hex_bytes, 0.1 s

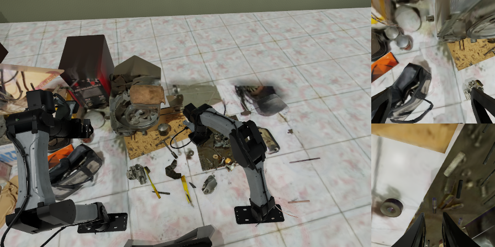R 54 890 489, 1 100 -2, 79 1 61, 23. L -419 630 406, -1 89 46, 100 0 2, 98. Camera 929, -2 82 57, 100 2 0

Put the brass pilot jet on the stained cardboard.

80380180C800800800C1B800800800800800800000
